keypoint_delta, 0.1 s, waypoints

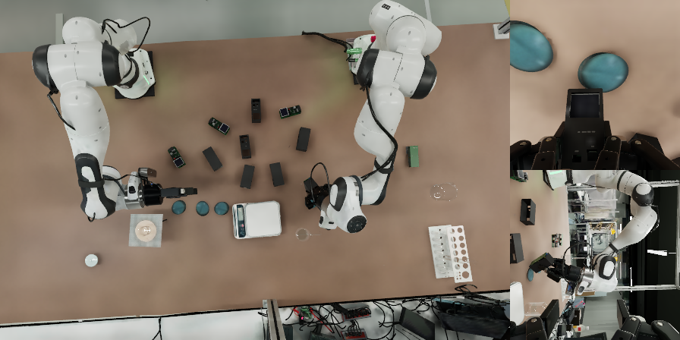R -208 1235 61, 100 -2 9, -1 -100 -1, 69. L 244 1464 76, -25 89 37, -84 -1 -55, 41. Camera 1525, 0 99 11, 100 0 0

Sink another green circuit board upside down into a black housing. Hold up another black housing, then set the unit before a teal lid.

R499503499498500501502509503 L504498532556516488489514445
